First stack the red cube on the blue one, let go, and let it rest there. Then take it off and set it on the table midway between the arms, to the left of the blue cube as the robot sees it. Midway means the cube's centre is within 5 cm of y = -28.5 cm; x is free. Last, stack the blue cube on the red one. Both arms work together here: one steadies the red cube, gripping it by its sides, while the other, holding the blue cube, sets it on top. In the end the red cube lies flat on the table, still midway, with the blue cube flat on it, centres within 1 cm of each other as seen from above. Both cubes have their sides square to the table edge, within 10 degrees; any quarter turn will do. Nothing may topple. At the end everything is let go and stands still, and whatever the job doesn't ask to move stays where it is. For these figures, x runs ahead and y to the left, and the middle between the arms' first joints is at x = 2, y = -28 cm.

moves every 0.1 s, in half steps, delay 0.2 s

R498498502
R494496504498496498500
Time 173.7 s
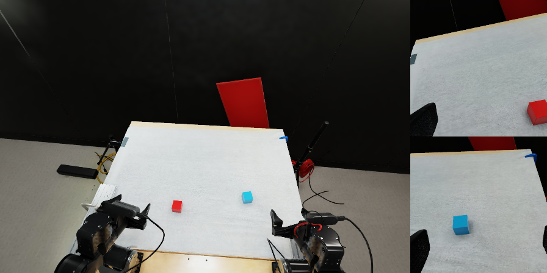C549 R569667320488546588599506510100 L444666326523542588596503473100

R489492511496490496500
R483484517494486494500
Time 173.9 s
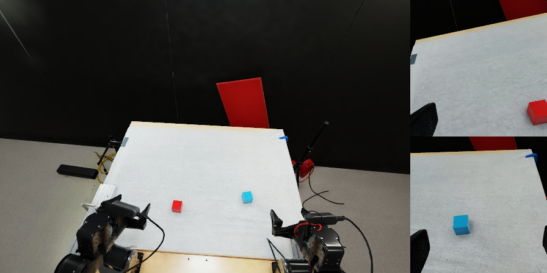C549 R569667320487546588599506511100 L444666326523542588596503473100

R476476526492480493500
R466470534491472491500
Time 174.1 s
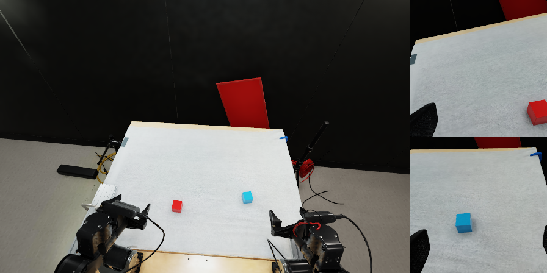C549 R568667321485548586599505514100 L444666326523542588596503473100

R457468543491466489500
R445470549491460489500
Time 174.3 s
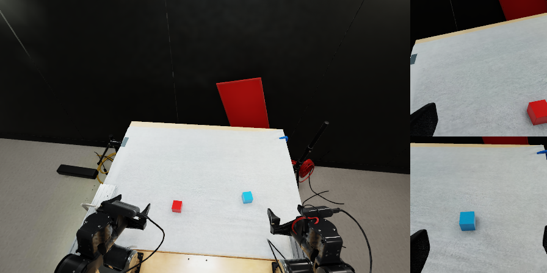C549 R566665323481552583598503520100 L444666326523542588596503473100

R433472554491456489500
R424476561491454487500
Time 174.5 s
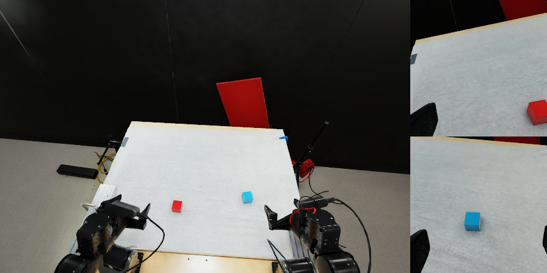C549 R563664325476555580596502528100 L444666326523542588596503473100

R412484564491450487500
R400492566491448485500
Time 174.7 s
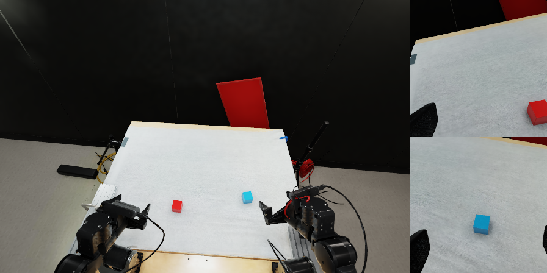C549 R557663329468559574592500539100 L444666326523542588596503473100

R388504567489446485500
R378516564491446485500
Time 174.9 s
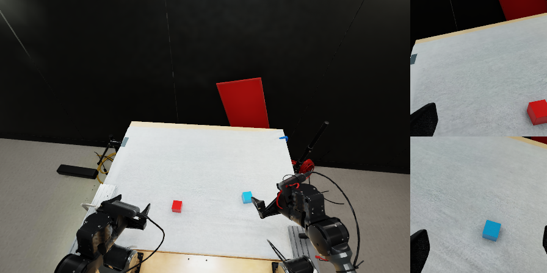C549 R550662334461564566585498552100 L444666326523542588596503473100

R369528558491444487500
R361540549493444486500
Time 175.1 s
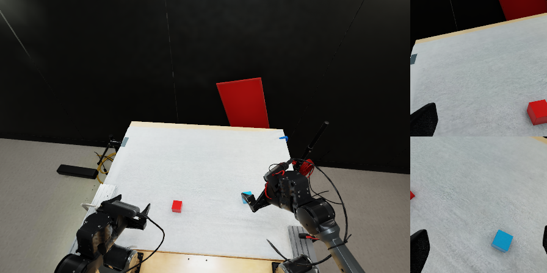C549 R541663339455569557577497564100 L444666326523542588596503473100

R356552539493444488500
R353564527493446488500
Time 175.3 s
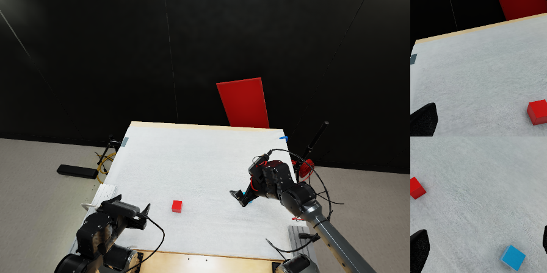C549 R531667343450573546565497576100 L444666326523542588596503473100

R357570515495448490500
R362578504495450490500
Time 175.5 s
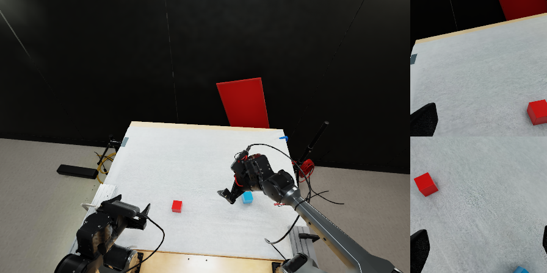C549 R519673345447577535553498585100 L444666326523542588596503473100

R371580494495454490500
R381580487498458492500
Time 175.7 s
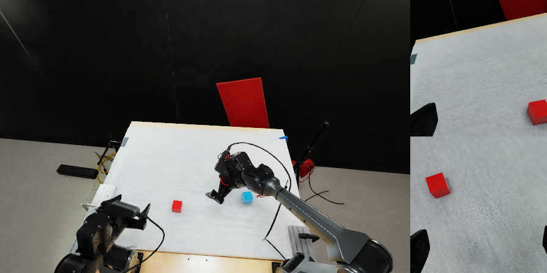C549 R505681346445581523537499593100 L444666326523542588596503473100

R395576480498462494500
R408570478498466496500
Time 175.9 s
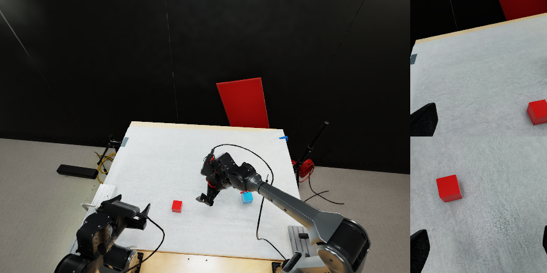C549 R498687345446583516528500596100 L444666326523542588596503473100

R425558479498472498500
R443544483500478500500
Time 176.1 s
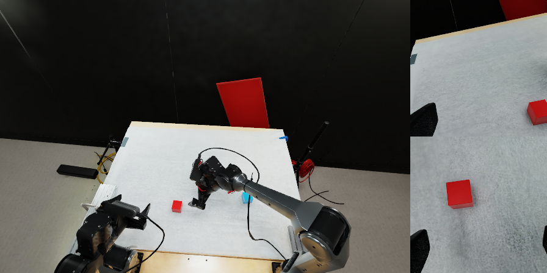C549 R490694343447584509518501598100 L444666326523542588596503473100

R461526488500486502500
R476510495502492502500
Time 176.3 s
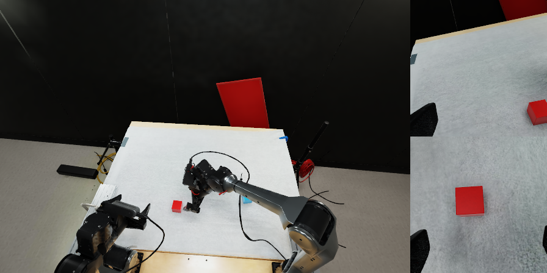C549 R485699341448585504511502599100 L444666326523542588596503473100

R484500499502496502500
R488496501
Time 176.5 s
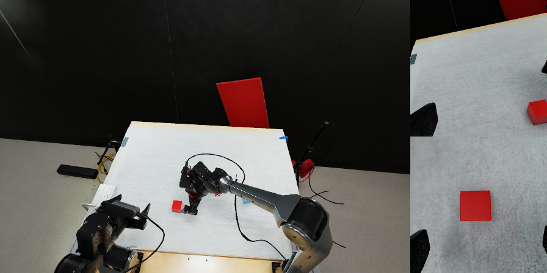C549 R483702340448585502508502600100 L444666326523542588596503473100

R490498501
R490500501
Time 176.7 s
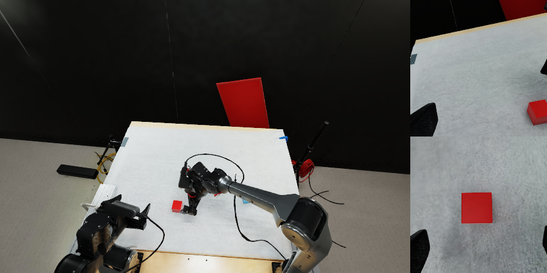C549 R482702340448585502507502600100 L444666326523542588596503473100

R490500501
R492500500
R496500502
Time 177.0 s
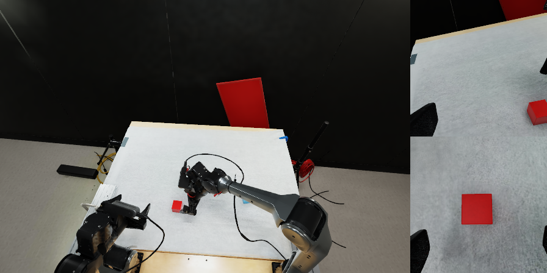C549 R482702340448585502507502600100 L444666326523542588596503473100

R498498502
R498498500
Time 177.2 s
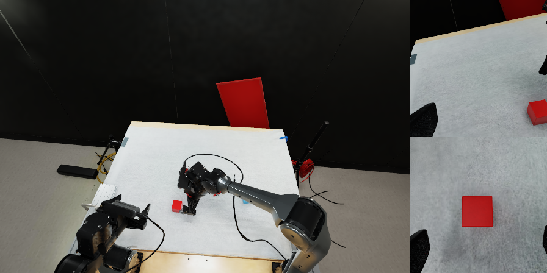C549 R481702340447585502506502600100 L444666326523542588596503473100

hold
hold
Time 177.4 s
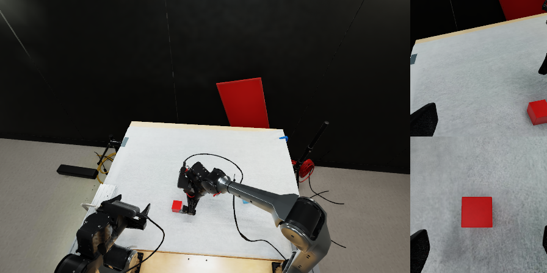C549 R481702340447585502506501600100 L444666326523542588596503473100

hold
R490522497500500500472
R480544493500502502472
R471560492500504500485
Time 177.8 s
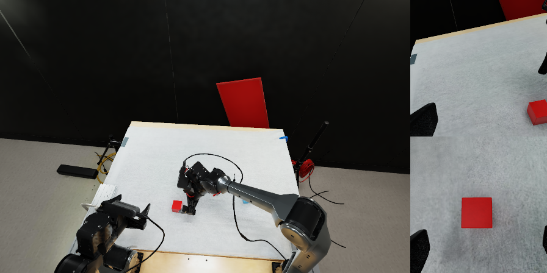C549 R481702340447585502506501600093 L444666326523542588596503473100

R471570492498506498500
R476564495498506498500
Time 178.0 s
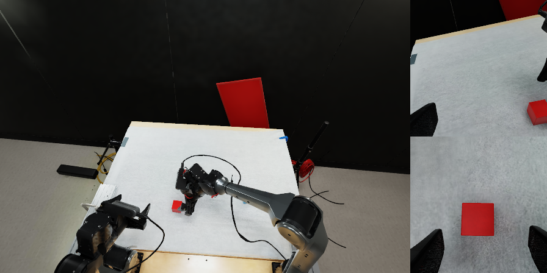C549 R478705340446584502505501600073 L444666326523542588596503473100

R480554499500506498500
R486538501500506498500
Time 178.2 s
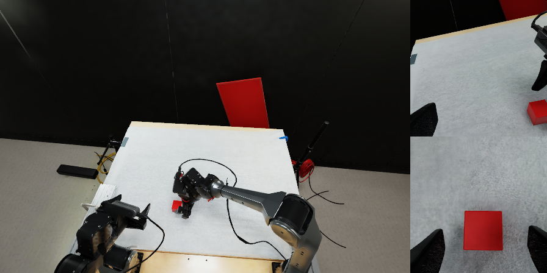C549 R475710339446584502505501600072 L444666326523542588596503473100

R492526500
R498514502
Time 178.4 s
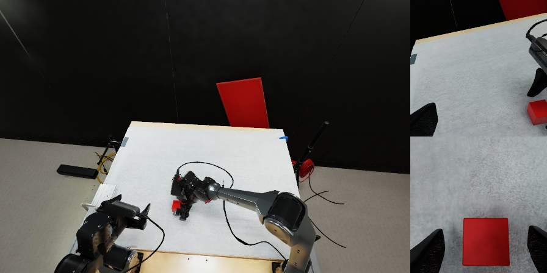C549 R473714338446584502506502600072 L444666326523542588596503473100

R500506502
hold
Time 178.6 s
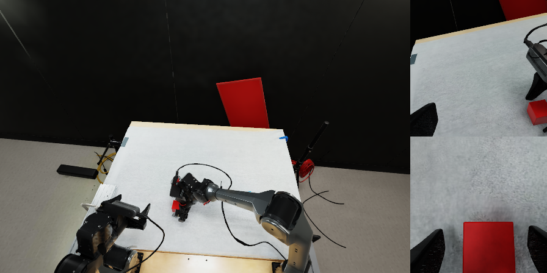C549 R473717338446584502506502600072 L444666326523542588596503473100

hold
R502502504500504498460
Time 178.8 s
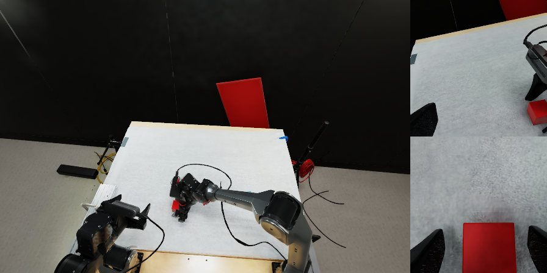C549 R472717338446584502507502600072 L444666326523542588596503473100

R502502504500504498460
R502502502500502500467
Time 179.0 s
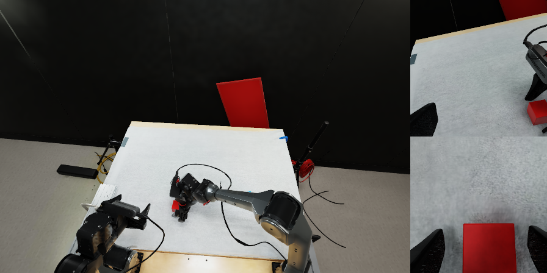C549 R472717338446584502507502600065 L444666326523542588596503473100

R502500502500502500486
R502484500500500500489
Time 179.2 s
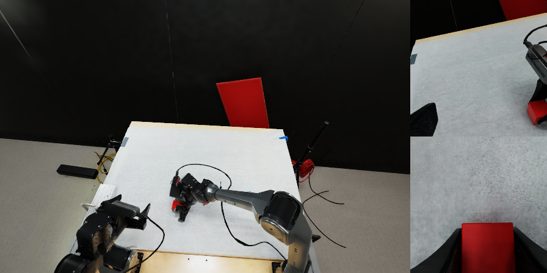C549 R473717338447584503508502600038 L444666326523542588596503473100

R502466500500500500489
R506442502500518500489
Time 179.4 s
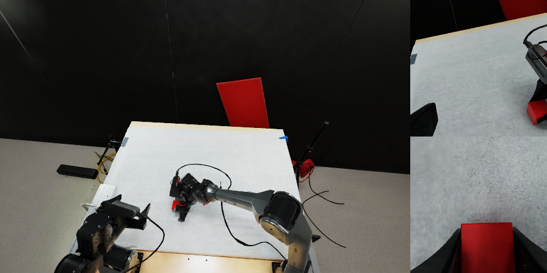C549 R473717339447584503508502600037 L444666326523542588596503473100

R510420501500534500490
R536408504502546502490
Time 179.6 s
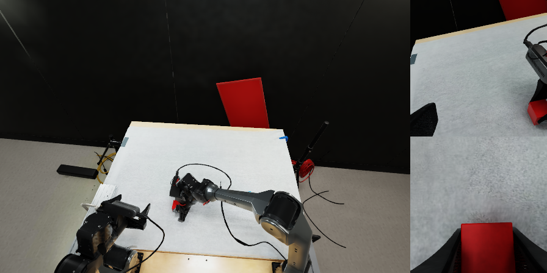C549 R473716338447585503509502600037 L444666326523542588596503473100

R566412500502550502490
R588440499500546500490
